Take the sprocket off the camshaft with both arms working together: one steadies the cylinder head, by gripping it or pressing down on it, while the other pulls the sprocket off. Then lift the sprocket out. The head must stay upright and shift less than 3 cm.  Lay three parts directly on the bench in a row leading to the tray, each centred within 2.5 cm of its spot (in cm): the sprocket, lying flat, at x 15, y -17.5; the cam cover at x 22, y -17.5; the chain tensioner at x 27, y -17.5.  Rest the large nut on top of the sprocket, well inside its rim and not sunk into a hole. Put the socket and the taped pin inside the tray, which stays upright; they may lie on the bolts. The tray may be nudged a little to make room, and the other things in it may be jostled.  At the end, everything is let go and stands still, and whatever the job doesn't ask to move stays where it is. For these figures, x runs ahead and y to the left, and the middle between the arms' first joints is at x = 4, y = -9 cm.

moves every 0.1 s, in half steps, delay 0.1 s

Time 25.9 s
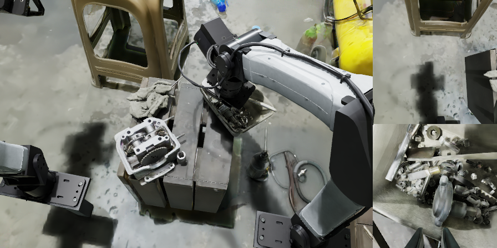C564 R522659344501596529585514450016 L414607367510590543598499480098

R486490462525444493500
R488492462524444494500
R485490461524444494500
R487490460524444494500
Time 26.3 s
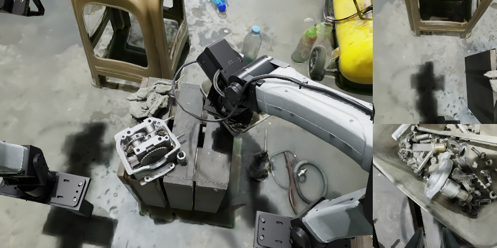C564 R521658335494593536596515476016 L414607367510590543598499480098

R486492456524444494500
R484494457524444496500
R481496456523444497500
R476496460523446497500
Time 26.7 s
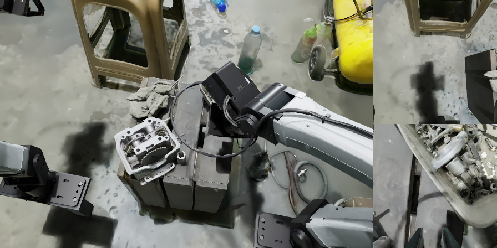C564 R520658325486590541599513505016 L414607367510590543598499480098

R470498461521444498500
R464502461520444496500
R461506460520444496500
R453508461519444498500
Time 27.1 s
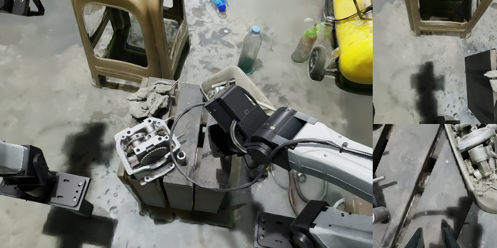C564 R517658317478588543594508533016 L414607367510590543598499480098

R452510464520446500500
R449508467520448500500
R451506471518452501500
R456502478517460504500
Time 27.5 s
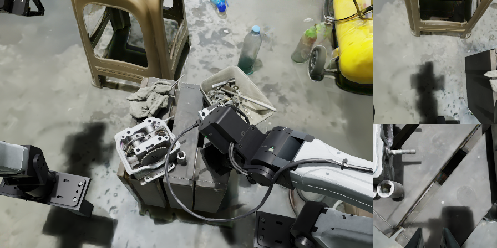C564 R512661310470586541582502557016 L414607367510590543598499480098

R460502487513470505500
R464502492509480507500
R464502496508484508500
R465506495505488507500
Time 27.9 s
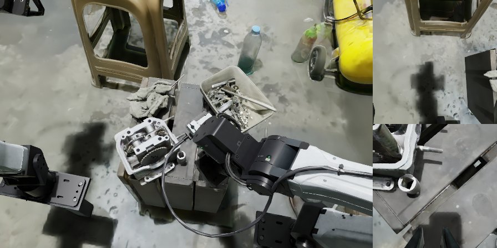C564 R508661308465584541575499566016 L414607367510590543598499480098

R469510494504488505500
R471512493503490503500
R473510494504490505500
R477508497504494505500
